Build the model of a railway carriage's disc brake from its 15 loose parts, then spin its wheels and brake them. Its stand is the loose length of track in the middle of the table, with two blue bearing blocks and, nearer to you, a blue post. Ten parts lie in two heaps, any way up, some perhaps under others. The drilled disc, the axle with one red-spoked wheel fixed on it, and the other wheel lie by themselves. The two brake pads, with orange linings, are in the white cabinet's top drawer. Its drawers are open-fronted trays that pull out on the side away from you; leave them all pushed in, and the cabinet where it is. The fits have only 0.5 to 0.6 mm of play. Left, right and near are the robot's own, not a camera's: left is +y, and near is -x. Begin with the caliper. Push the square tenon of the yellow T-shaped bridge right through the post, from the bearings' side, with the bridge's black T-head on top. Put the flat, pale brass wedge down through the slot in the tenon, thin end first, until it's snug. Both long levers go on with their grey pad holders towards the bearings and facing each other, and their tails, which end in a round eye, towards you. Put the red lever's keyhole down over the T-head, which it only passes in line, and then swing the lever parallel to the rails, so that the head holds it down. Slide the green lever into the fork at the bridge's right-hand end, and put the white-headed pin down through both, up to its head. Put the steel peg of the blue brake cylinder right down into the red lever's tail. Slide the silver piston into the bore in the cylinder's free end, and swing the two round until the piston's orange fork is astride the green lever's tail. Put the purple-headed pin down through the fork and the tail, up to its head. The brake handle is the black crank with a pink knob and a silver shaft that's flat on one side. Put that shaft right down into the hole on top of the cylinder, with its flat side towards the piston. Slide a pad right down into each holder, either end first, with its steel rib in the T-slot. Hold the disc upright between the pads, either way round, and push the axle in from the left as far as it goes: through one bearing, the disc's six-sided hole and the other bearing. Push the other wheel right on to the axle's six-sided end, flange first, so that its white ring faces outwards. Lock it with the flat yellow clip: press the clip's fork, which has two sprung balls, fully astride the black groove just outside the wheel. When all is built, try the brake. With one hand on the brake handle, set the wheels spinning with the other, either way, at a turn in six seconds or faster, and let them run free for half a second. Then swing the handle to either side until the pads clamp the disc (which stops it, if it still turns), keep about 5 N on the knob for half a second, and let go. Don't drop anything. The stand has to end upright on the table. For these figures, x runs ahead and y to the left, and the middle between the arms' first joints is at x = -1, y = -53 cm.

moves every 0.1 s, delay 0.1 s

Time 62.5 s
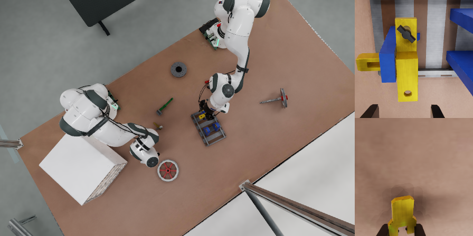C580 R437864272470586541418499442025e400709287 L539827310475595483546496411052e578710424

R504508498
R503505498
R503504498
R503504498
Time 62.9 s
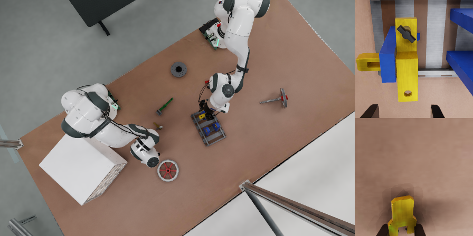C580 R437865272470586541418499442025e401710286 L539827310475595483546496411052e578710424

R503504498
R503504498
R502504499
R501503500
R500502500
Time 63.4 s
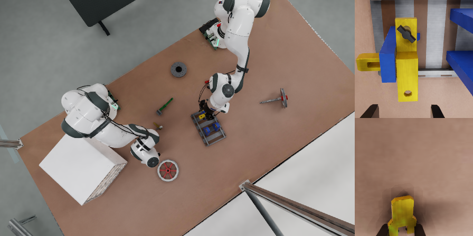C580 R438865271471587541418499442025e401710286 L539827310475595483546496411052e578710424

hold
hold
hold
hold
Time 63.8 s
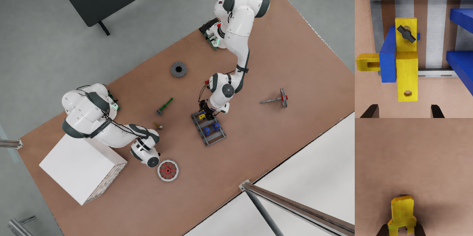C580 R438866271470587540419500442025e401711286 L539827310475595483546496411052e578710424

R501500500500500500516
R501500500500500500516
R500500500500500500516
R500500500500501500508
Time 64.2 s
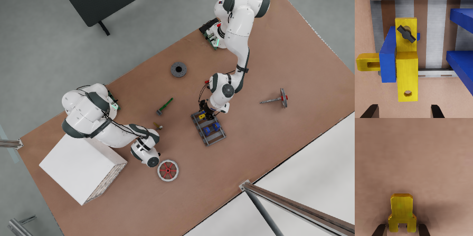C580 R438866271471587540419500442041e401711286 L539827310475595483546496411052e578710424

R500498500
R501497499
R503492497
R504488496
R507479494501499500500
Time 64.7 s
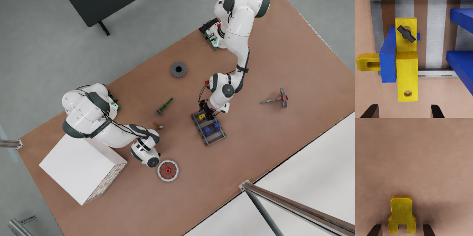C580 R439865270471587540419500442041e401711286 L539827310475595483546496411052e578710424

R509471494501497499500
R516464500500489496500
R521460507498482492500
R529460523497469488500
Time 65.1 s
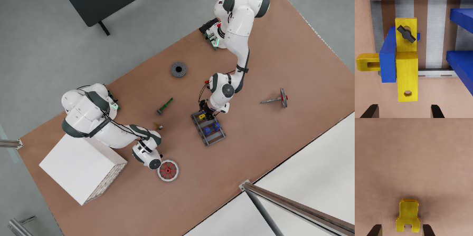C580 R444860268472588538424503436041e401709289 L539827310475595483546496411052e578710424

R534462535495458485500
R536465545494450485500
R536470548492446485500
R534472548492444487500
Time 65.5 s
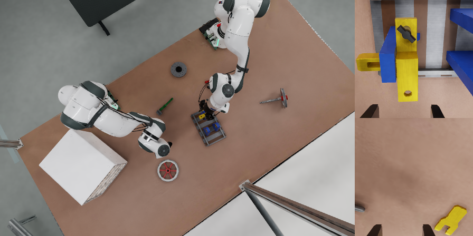C580 R460851281472594519470510405041e399705299 L539827310475595483546496411052e578710424

R534474546492443489500
R530476540492447493500
R527478534492452496500
R519482524494463498500
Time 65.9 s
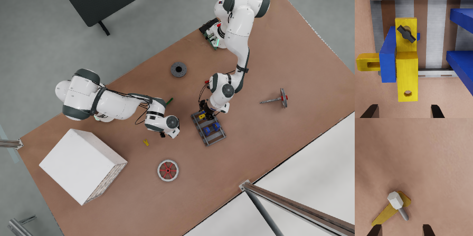C580 R470846293475597499520504402041e398703307 L539827310475595483546496411052e578710424

R515485515495473499500
R507488505497484499500
R502490498498492500500
R498492496498497500500
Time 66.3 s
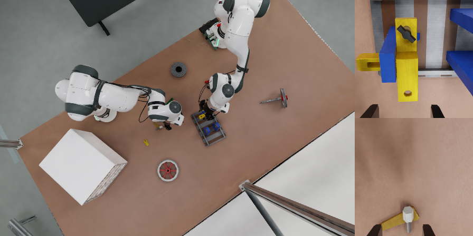C580 R474844298477597491541501409041e398702310 L539827310475595483546496411052e578710424

R497492496
R497493496
R497493497
R497493497
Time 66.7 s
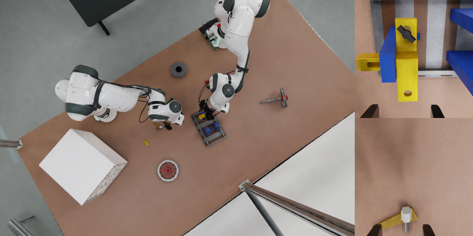C580 R475844297478597490542501409041e398702310 L539827310475595483546496411052e578710424

R496493498
R496495498
R496497499
R496500499
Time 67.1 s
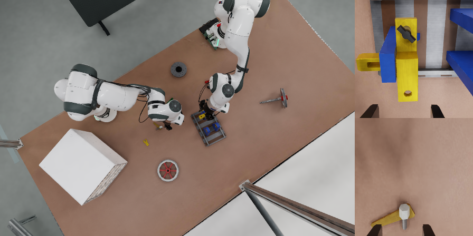C580 R475842297478597489542500409041e397702311 L539827310475595483546496411052e578710424

R496502500
R497502501
R499502501
hold
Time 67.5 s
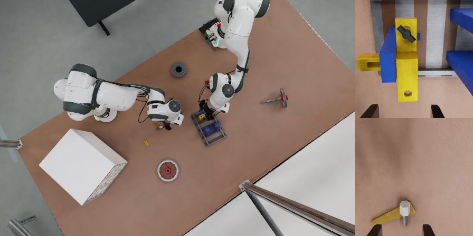C580 R473842297477597489542500409041e397701311 L539827310475595483546496411052e578710424

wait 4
R500505500
R499509499
R497521498
R494532497
R493543497501502499500
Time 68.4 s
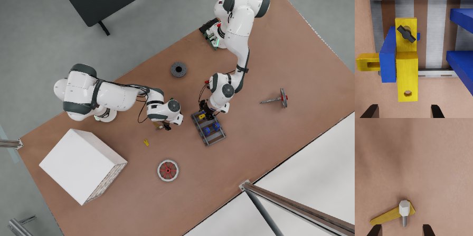C580 R472844296478597487543498410041e398702310 L539827310475595483546496411052e578710424

R492551497502502499500
R494551497503502500500
R495547498503502500500
R498538499503503501500
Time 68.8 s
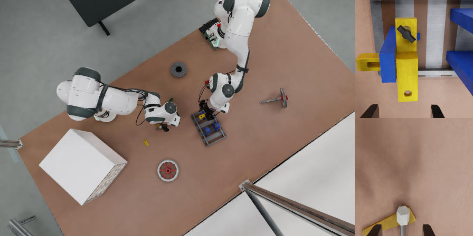C580 R469855295479597488543498410041e401704307 L539827310475595483546496411052e578710424

R500531500502503501500
R502523500
R503518500
R504514500
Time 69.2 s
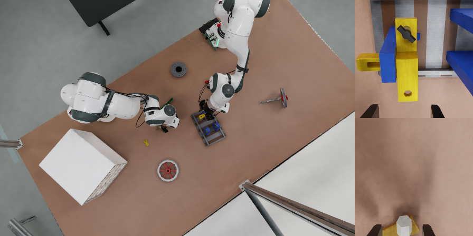C580 R467861295478597489542499409041e405706303 L539827310475595483546496411052e578710424

R505512500
R505512500
R505512500
R505511501
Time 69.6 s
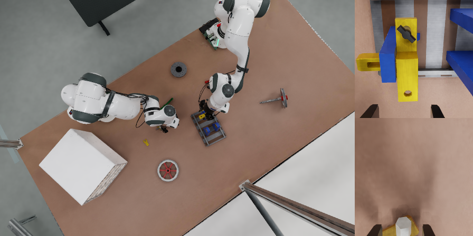C580 R468862294478597489542499409041e406707303 L539827310475595483546496411052e578710424

R504509502
R504505502
R502501501
R501498500
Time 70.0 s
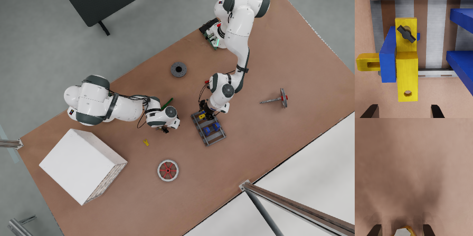C580 R469865295478597490541500409041e408709301 L539827310475595483546496411052e578710424

R499497499
R498497499
R498497499
R498497499
R498497499
R498497499
R498497499
R498497499
R498497499
R498497499
R497497499
R497498499
